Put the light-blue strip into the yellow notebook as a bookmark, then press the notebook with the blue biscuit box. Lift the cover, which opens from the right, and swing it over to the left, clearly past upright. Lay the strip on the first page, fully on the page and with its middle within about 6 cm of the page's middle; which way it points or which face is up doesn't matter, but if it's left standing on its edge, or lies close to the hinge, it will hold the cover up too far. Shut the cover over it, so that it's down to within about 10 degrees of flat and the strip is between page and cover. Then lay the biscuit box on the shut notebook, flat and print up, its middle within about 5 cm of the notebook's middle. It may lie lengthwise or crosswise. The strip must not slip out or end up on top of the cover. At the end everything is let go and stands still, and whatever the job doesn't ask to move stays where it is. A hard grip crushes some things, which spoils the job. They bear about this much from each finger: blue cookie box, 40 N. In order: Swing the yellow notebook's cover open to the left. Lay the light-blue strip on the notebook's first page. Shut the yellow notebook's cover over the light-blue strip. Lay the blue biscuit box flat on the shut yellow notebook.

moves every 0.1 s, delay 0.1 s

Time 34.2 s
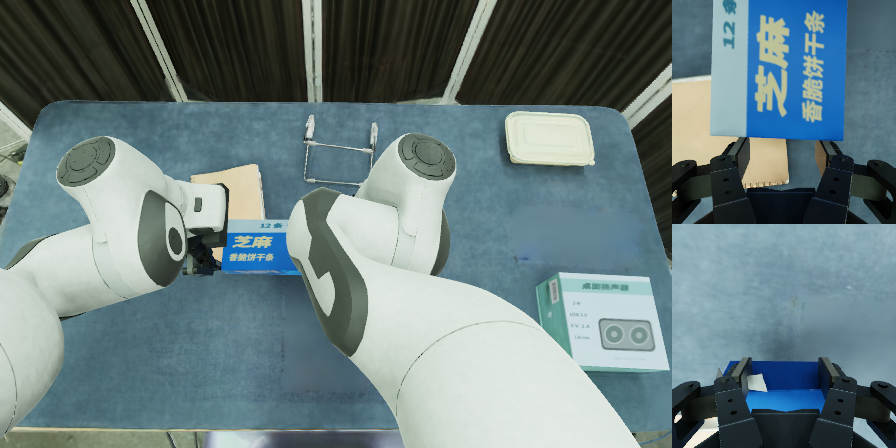C569 R510687309479598499510501400052e535558214 L450686308519598502506501400052e441552215

R455505539500496501500 L470505527499499499500
R461506533 L476505523
R459508533500497500500 L474507524499499498500
R457510534 L473508525499499498500
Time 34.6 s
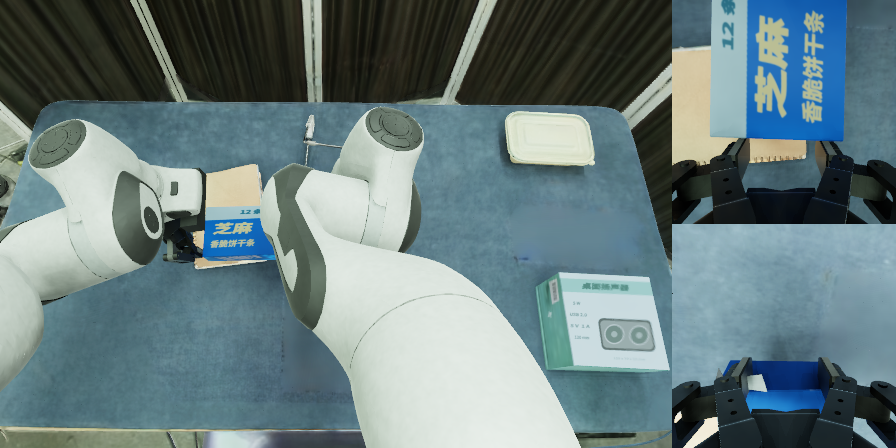C569 R500687317479598498514501401052e529564219 L440686314519598503510501400052e439554220

R453511537499497500500 L469509527499499499500
R460511532 L475508523
R459515533499497501500 L475512524500500499500
R458518534500497501500 L474515525500499499500
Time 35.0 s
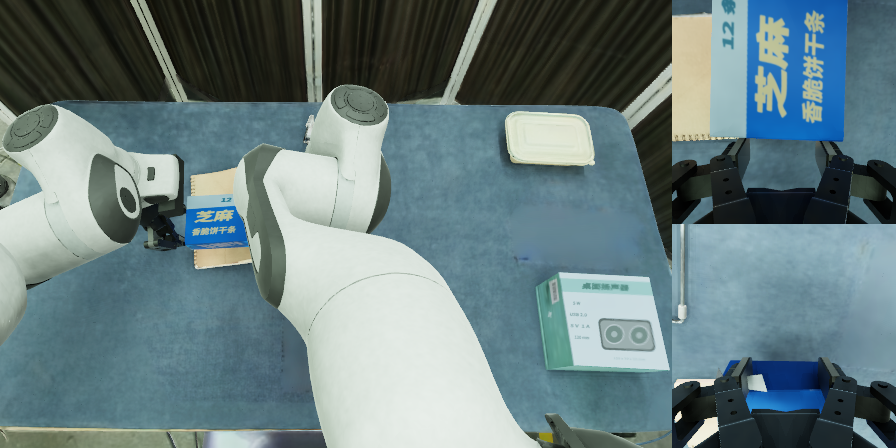C569 R492687324479598497517501401052e524569223 L432687319519598503513501401052e436556224

R458519533 L474517524
R458526532500497501500 L474523524499499498500
R459531531 L475528523
R466535525 L481532519
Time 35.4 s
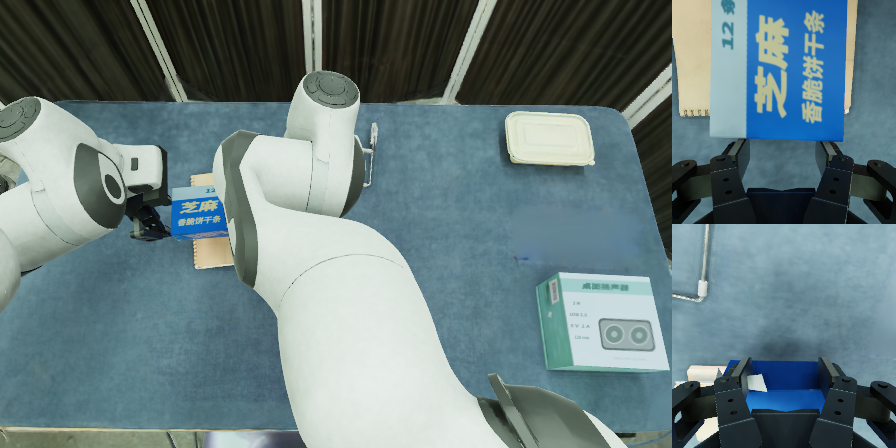C569 R483690331479598497520501402052e520577229 L424690324518598504516501401052e434560229

R472537520 L488534516
R479534515e491533520 L495531512
R484529511e494527517 L499527510
R486522510 L501520509502501498500
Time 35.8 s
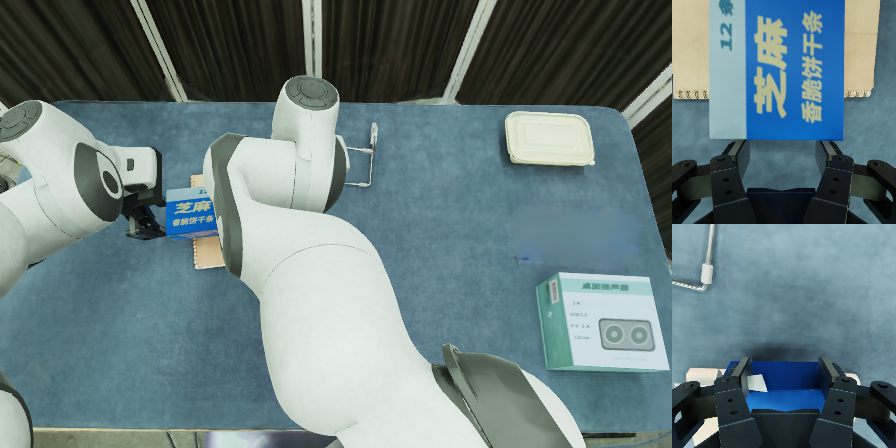C569 R478699334480598496521500402052e517584233 L419698326518598501516498401052e432564236

R487516510 L502515509503501498500
R487513509 L503510509503501498500
R488512509 L503508509503501498500
R491512509 L501507508503501498500
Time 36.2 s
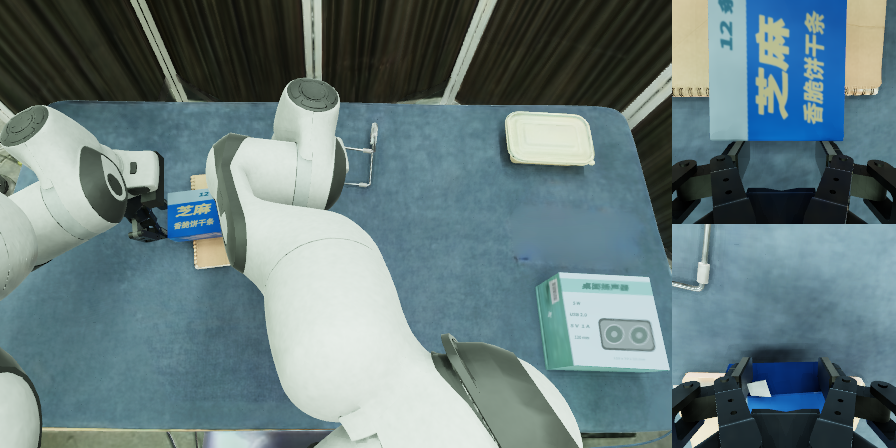C569 R478701335479598495521499402052e517586235 L419701326518598501516498401052e431566237

R494512509 L500507508503501498500
R500511509 L496506507503501498500
R506509509 L491505506503501498500
R512506509 L487503505503501498500
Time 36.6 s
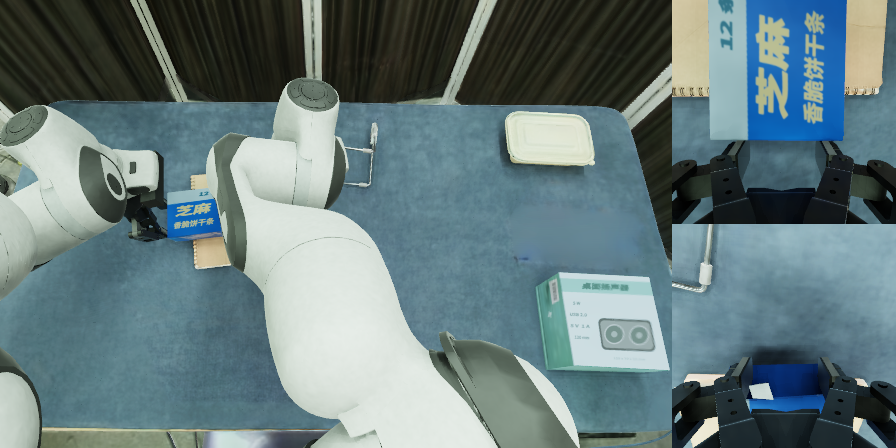C569 R478701335479598495521499402052e517587236 L419701327518598501516498401052e431566237

R517503510 L484500505503501498500
R520491509 L481489504502501498500
R521479508 L479478502
R520461506 L479461500
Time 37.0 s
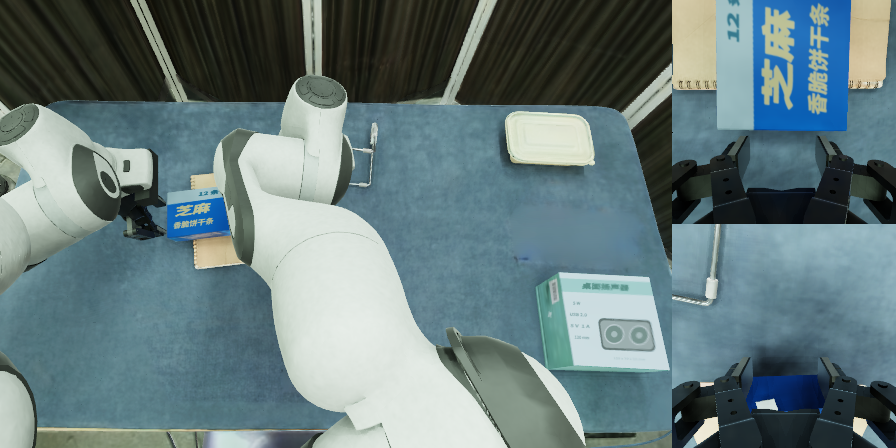C569 R481700337479598496519500402052e518586236 L417699328519598502516499401052e431565237

R519447502 L479447498
R518449497499497499500 L481449496
R518456494499497498500 L484456495
R515475492499497497500 L487474494
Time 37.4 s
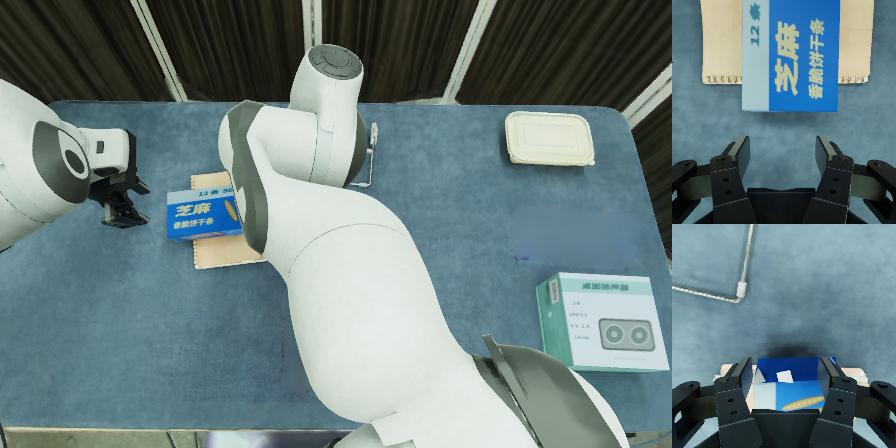C569 R483687341476597498519502402052e521581235 L413686329520598503516500401052e430562232

R513491491499498497500 L489490494
R512502491498499496500e503495497 L490501495
R512507491498499496500 L491505495
R511506492499499496500 L491505496
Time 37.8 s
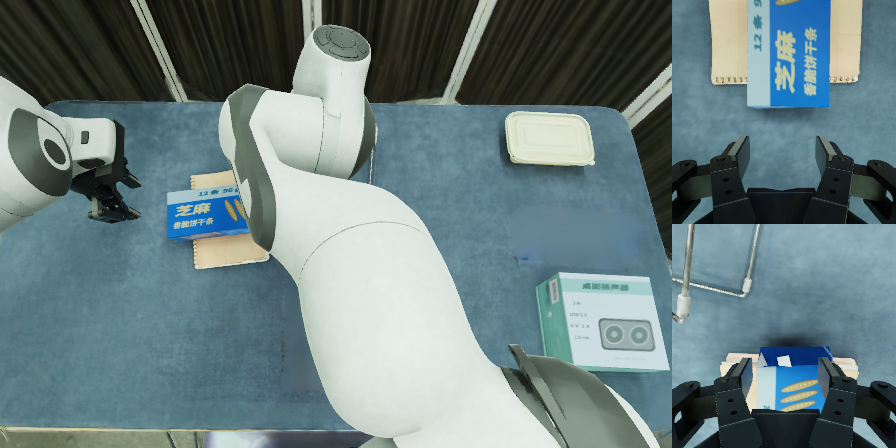C569 R484681340476597497521502402052e523578233 L412680328520598503516500401052e431559228

R510504494 L494504498
R508502495 L497503499
R505500497
R503498498
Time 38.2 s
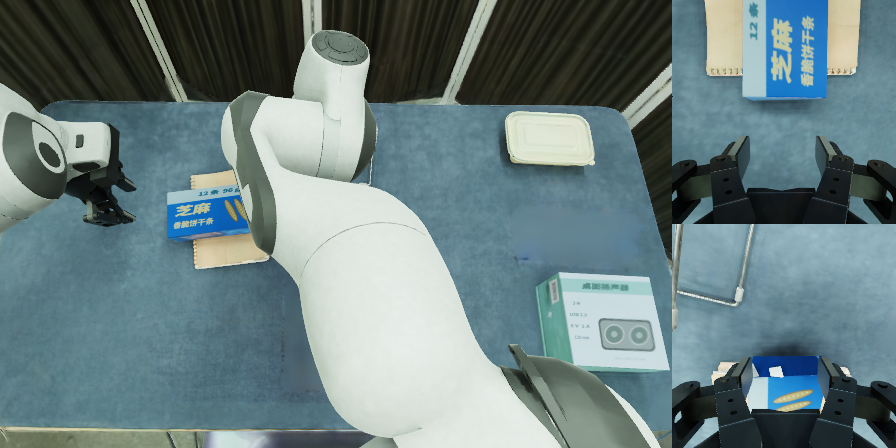C569 R487683339479598496522501402052e523578233 L410681327520598503516499401052e430559228

R501498499 L501500502
L501499502
L501499502
L501499502
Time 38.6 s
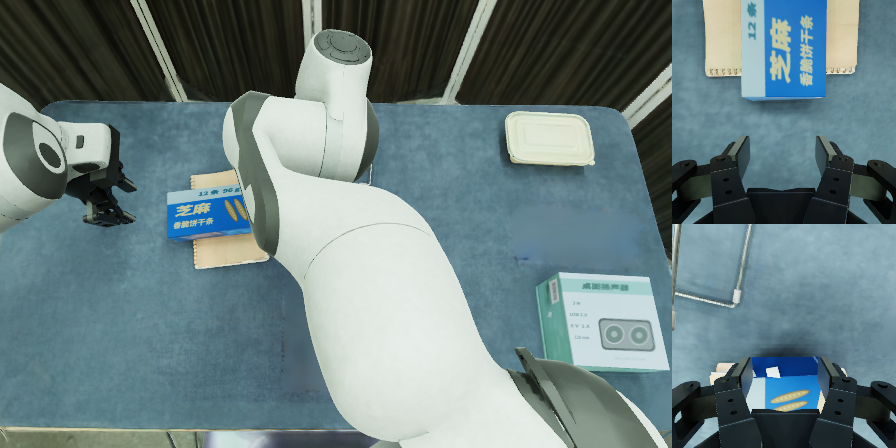C569 R487682338479598496522500402052e524577233 L410681327520598503515499401052e430559228

R499502502 L501499502
R500501502
R500501503
R500501503
R500501502
R500501502
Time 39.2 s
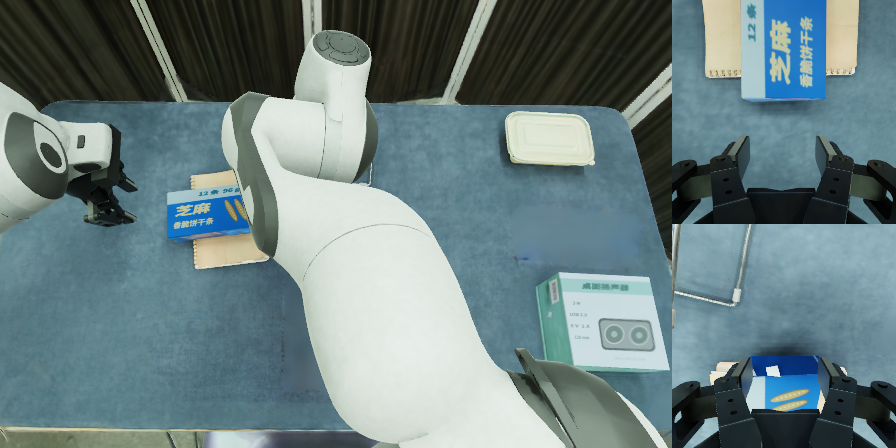C569 R487682338479598496521501402052e524577232 L410681327520598503515500401052e430559228

R500501501
R500502501
R500502501
hold
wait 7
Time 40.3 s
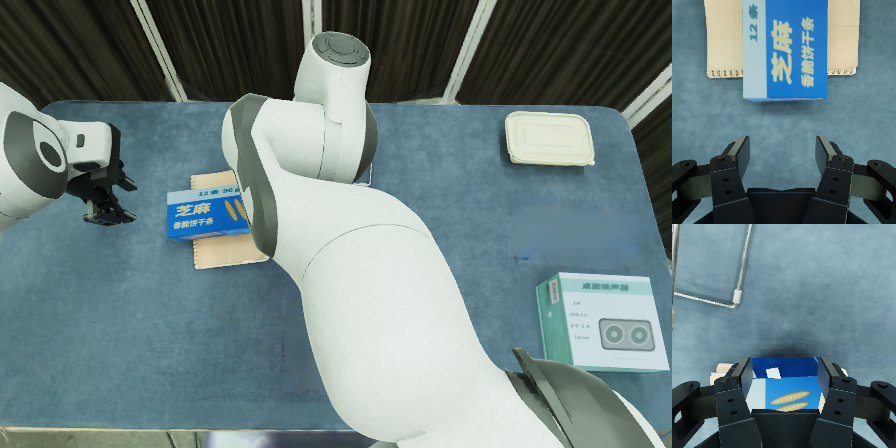C569 R487683338479598496521501402052e524577233 L410681327520598503515500401052e430559228

hold
hold
hold
hold
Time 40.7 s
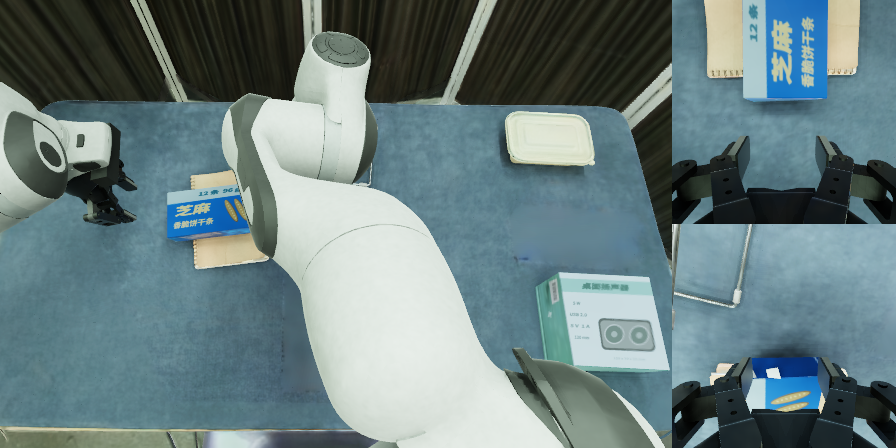C569 R487683338479598496521501402052e524577233 L410681327520598503515500401052e430559228

done
